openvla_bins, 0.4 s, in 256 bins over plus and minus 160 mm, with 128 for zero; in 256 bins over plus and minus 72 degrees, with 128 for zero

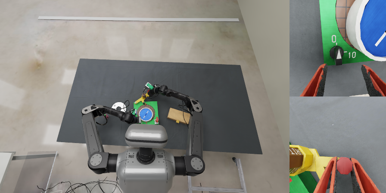R 41 -47 1229, -46 -3 89, 60 -75 29, 18. L -67 210 1113, 21 26 94, 98 -10 -19, 50. Camera 1225, 0 -37 -93

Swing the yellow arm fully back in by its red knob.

136 140 123 128 130 134 33 128 128 128 128 128 128 132
